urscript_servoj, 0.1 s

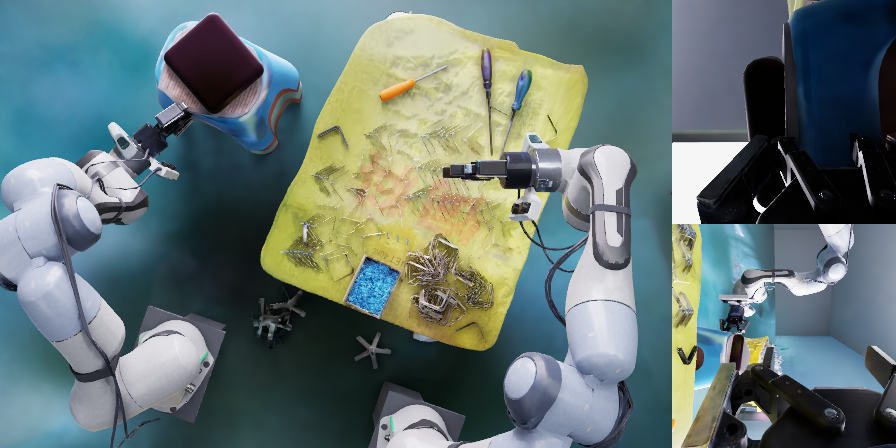R joints -28 45 26 -89 58 80 -40, 581 -124 276, -34 94 0, 0 0 100, 88. L joints 47 55 -7 -117 -107 99 83, 571 465 -5, 87 -49 -2, -3 -1 -100, 46. Camera 410 51 1592, 0 0 -100, 33 -94 0
servoj([-0.4878, 0.7827, 0.4453, -1.5586, 1.0175, 1.3894, -0.6931]) # right
rq_move(0) # right
servoj([0.8225, 0.9638, -0.1154, -2.0503, -1.8614, 1.7192, 1.4501]) # left
rq_move(120) # left

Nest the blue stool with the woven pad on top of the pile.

rq_move(1) # right
servoj([0.8214, 1.0099, -0.1135, -2.0161, -1.8540, 1.6990, 1.4846]) # left
rq_move(237) # left
